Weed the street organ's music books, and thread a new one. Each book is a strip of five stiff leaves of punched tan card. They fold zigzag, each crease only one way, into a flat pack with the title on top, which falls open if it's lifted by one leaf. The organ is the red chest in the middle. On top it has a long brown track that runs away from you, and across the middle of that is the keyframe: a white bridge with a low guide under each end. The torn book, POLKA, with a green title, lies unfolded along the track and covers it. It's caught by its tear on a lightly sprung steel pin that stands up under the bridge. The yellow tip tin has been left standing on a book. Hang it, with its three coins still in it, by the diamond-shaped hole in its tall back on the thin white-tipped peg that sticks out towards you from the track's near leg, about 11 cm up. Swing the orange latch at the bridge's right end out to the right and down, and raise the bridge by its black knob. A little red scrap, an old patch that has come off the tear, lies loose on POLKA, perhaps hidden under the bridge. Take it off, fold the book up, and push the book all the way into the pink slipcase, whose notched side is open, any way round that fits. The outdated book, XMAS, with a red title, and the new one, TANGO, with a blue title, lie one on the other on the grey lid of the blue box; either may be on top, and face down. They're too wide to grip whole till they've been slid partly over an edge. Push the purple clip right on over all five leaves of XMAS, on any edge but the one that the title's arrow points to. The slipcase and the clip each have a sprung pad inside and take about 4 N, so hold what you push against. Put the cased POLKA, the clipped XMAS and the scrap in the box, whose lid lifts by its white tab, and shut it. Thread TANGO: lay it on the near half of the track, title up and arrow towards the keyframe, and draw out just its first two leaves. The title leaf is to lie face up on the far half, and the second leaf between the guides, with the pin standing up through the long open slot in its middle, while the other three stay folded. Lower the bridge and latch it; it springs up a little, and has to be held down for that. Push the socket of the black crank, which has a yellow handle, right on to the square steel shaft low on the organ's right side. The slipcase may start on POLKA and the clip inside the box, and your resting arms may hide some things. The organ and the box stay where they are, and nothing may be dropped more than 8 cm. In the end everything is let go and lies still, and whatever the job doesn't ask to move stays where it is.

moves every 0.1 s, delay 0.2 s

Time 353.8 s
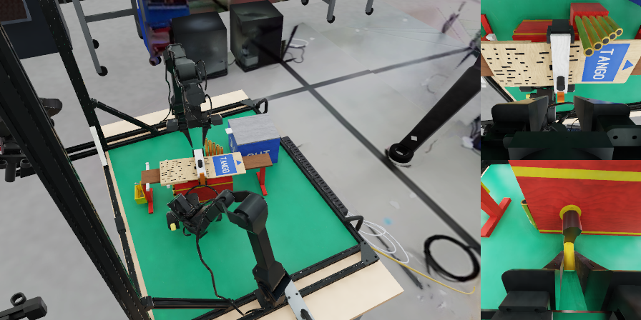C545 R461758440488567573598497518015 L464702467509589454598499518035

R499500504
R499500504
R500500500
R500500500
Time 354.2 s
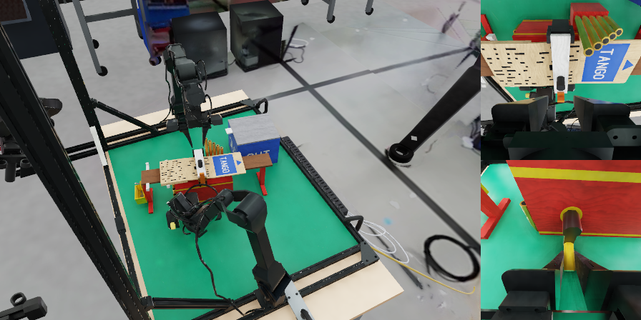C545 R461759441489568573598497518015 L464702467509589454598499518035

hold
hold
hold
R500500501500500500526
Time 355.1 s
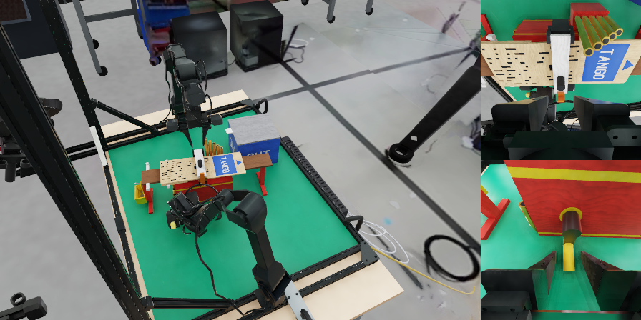C545 R461759441488567573598497518039 L464702467509589454598499518035

hold
R501493492
R502486484
R504479476
R505476473
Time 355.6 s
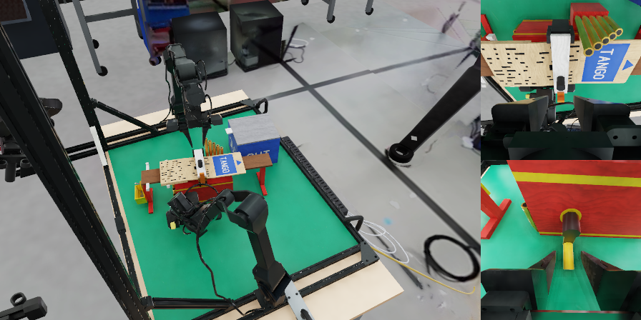C545 R461757439488567573598497519039 L464702467509589454598499518035

R505480476
R504484482
R503492490
R501497497
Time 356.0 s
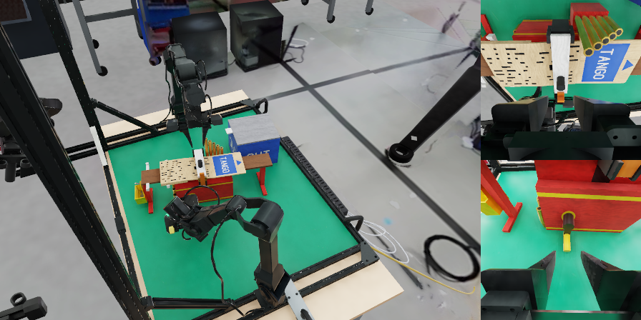C545 R462748430488567573598497519039 L464702467509589454598499518035

hold
hold
hold
hold
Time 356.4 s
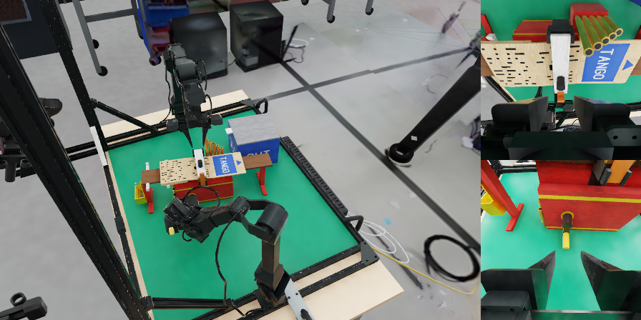C545 R463747428488567573598497519039 L464702467509589454598499518035

hold
hold
hold
hold
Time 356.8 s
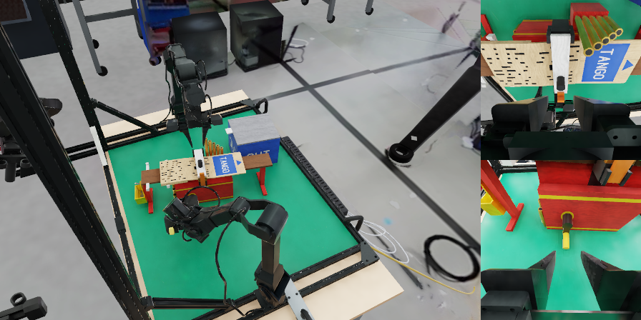C545 R463747428488567573598497519039 L464702467509589454598499518035

hold
hold
hold
hold
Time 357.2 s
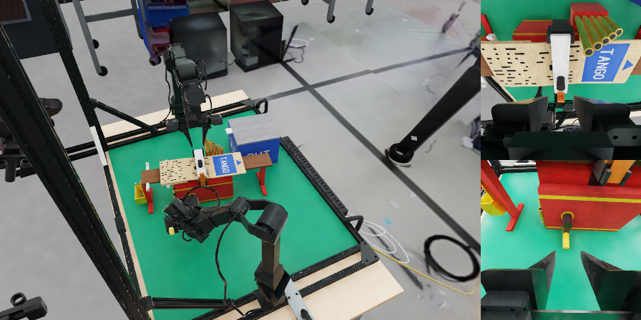C545 R463747428488567573598497519039 L464702467509589454598499518035

hold
hold
hold
hold
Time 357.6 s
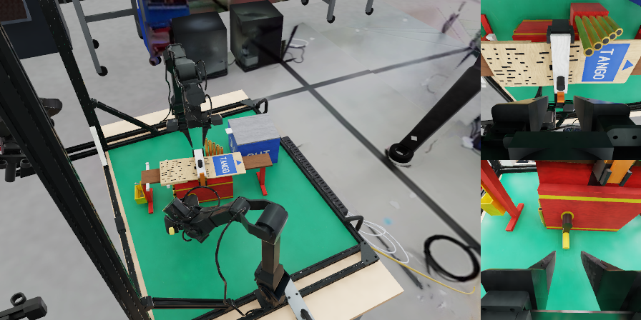C545 R463747428488567573598497519039 L464702467509589454598499518035

done
